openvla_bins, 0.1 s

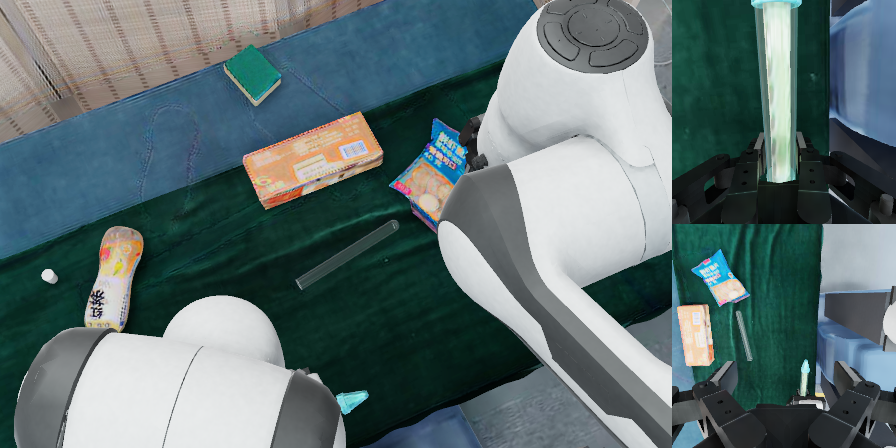R 162 -12 804, 0 34 94, 39 87 -31, 85. L -91 307 1156, 1 34 94, 36 88 -32, 24. Camera 1252, 0 -33 -94

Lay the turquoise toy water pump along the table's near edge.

128 128 128 128 128 128 255 128 131 135 128 128 128 0
